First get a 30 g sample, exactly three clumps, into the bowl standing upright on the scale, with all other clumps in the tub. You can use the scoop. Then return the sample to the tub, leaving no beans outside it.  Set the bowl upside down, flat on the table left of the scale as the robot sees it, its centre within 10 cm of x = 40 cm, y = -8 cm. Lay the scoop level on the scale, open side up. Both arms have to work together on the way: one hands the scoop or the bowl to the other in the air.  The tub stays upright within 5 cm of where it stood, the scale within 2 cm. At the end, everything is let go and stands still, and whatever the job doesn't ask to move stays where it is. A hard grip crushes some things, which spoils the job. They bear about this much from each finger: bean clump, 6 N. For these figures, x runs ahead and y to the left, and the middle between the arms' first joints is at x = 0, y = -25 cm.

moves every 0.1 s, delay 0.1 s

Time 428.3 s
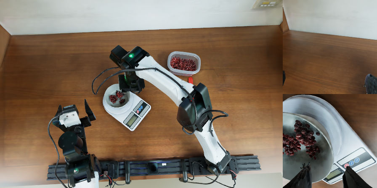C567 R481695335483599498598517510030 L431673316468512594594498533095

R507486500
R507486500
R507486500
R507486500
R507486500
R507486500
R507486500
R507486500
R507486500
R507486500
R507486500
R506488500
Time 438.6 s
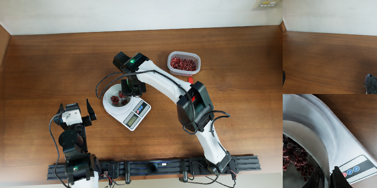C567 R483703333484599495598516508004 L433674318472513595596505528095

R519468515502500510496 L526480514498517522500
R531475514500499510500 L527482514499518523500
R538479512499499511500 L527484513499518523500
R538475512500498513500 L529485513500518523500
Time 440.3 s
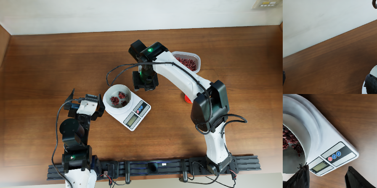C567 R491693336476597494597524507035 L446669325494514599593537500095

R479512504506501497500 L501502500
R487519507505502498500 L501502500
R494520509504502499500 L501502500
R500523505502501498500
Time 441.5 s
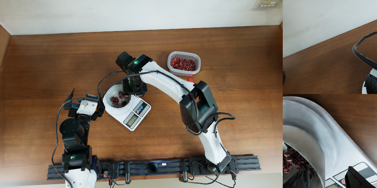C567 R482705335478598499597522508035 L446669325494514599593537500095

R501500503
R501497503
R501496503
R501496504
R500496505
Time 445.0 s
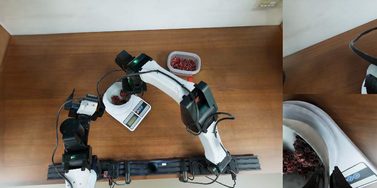C567 R482704336479598501597521509004 L446669325495514599593537500095

R502503498
R502503498
R502503498
R502503498
R502503498
R502503498
R502503498
R502503498
R502503498
R502503498
R502497498
R503490499
R503479500500501500496
R502468502
R501462507503501504496
R501458512505501507496
R512463512504500509496 L501499501500501501500
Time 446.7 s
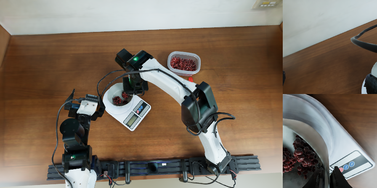C567 R484700334482598497598518508004 L446669325495514599593537500095

R522461514503500511496 L503499501500502502500
R530461513502500514496 L509498504500505506500
R532464510501499515496 L515495506501509511500
R531469507500498515496 L520494508502512516500
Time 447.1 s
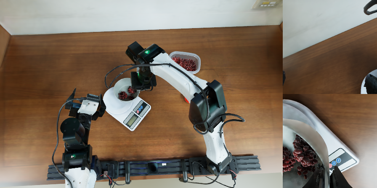C567 R494695338478597497597522505004 L447670326497515599592540497095

R528472505500497515496 L523491509503515519500
R528472505500496515496 L526489509504517520500
R528470506501496516496 L528487509505517521500
R530470506501496516496 L529482509508518521500
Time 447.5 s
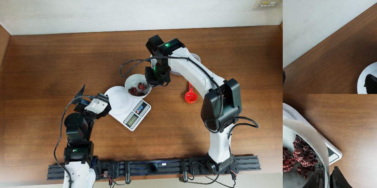C567 R507692342468594492595533502004 L455673329510518598580556481095

R531470504501496515496 L529481508509518521500
R529471503501496515496 L529482507510518522500
R527471504501496515496 L530483507510519522500
R523472504502496515496 L530483506511519521500
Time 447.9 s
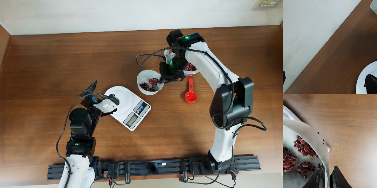C567 R518690344461591488592540500004 L463673331523518596565570471095

R519472505503497514496 L530484505512519520500
R508475506505497512496 L531484504513519520500
R499476506506497509496 L531485503514518519500
R494478506507497508496 L531485502515518518500
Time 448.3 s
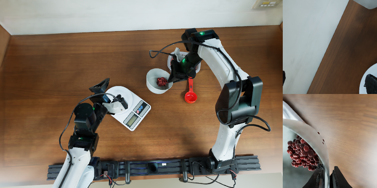C567 R526688344454587484589546499004 L473674332537518591543584466095

R494479506506498507496 L530486501515518518500
R494479506506499506496 L529487500515518518500
R494479506506500506496 L530486499516519517500
R495479506506500506496 L530486498517519516500
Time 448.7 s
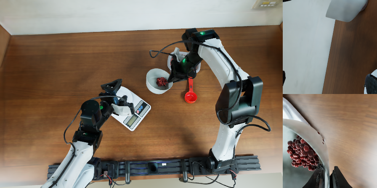C567 R526688344453587484588547501004 L483677332552519583517593468095

R495479505505500505496 L529488497517518515500
R495480505505500505496 L521487498514514511500
R495480506506500505496 L518487498513512509500
R495480506506500505496 L517486499512511507500
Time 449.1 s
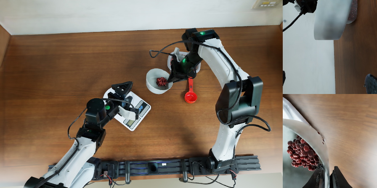C567 R526687344453587484588548501004 L490678330562519576499597476095

R495480505505500505496 L517487499511510506500
R495480505505500505496 L515487499510509505500
R495480505505500505496 L511485500509507503500
R495480506505500505496 L510485501508506503500
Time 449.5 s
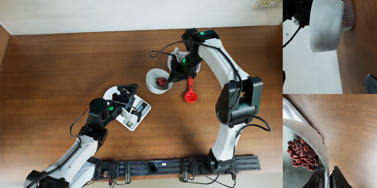C567 R526687344453587484588548501004 L494679328567519572491598483095

R495480506506500505496 L511486501508506503500
R495480506506500505496 L512487501508507503500
R495480505505500505496 L511487501508506503500
R495480505505500505496 L508485502507505501500
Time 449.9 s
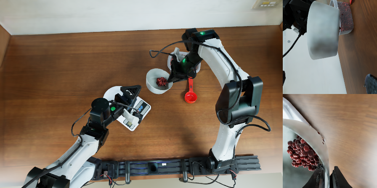C567 R526687344453587484588548501004 L496680328569519570486598486095

R495480506505500505496 L507484503506504500500
R495479506506500505496 L505484503505503499500
R495480506506500505496 L504484504504502499500
R495480506505500505496 L504484504504502499500
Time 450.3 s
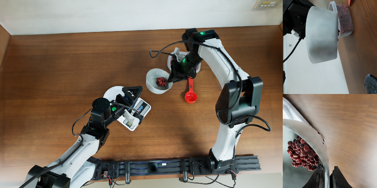C567 R526687344453587484588548501004 L497680327571519568484598489095

R495480505505500505496 L504484504504502498500
R495480506506500505496 L504485504504502498500
R495480506506500505496 L504485504503501498500
R495480505505500505496 L503486504503501499500
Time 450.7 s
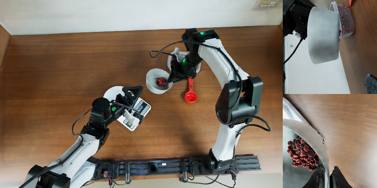C567 R526687344453587484588548501004 L497680327571519568484598490095

R495479505505500505496 L503486504503501499500
R495480505505500505496 L503486504503501499500
R495480506506500505496 L503486504503501498500
R495480506506500505496 L503486504503501498500
R495480505505500505496 L502488503
R495480505505500505496 L502489502
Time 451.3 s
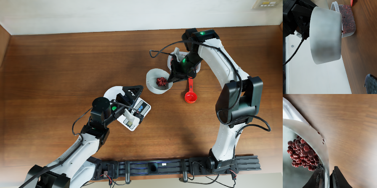C567 R526687344453587484588548501004 L497679328571518568484598491095

R495480506505500505496 L502489503
R495480506505500505496 L502489503
R495479506506500505496 L502490502
R495480506506500505496 L502490502
R495480506506500505496 L502490502
R495480505505500505496 L502490502
R495480505505500505496 L502490502
R495480505505500505496 L502490502
R495480506505500505496 L502490503
R495480506506500505496 L502490502
R495480506506500505496 L502490502
R495480506505500505496 L502490502
R495480505505500505496 L502490502
R495480506506500505496 L502490502
R495480506506500505496 L501491502
R495480505505500505496 L501494501
R495480505505500505496 L500496501
R495480505505500505496 L500497501
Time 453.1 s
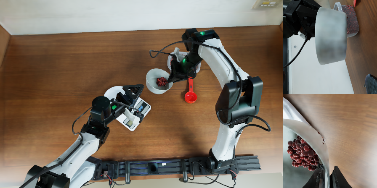C567 R526687344453587484588548501004 L498677328572517568484598492095

R495480506505500505496 L500497501
R495480506506500505496 L500497501
R495480506506500505496 L500497501
R495480506505500505496 L502498502
R495480505505500505496 L504499502
R495480506506500505496 L506501503
R495480506506500505496 L506504505499499498500
R495480505505500505496 L504504506
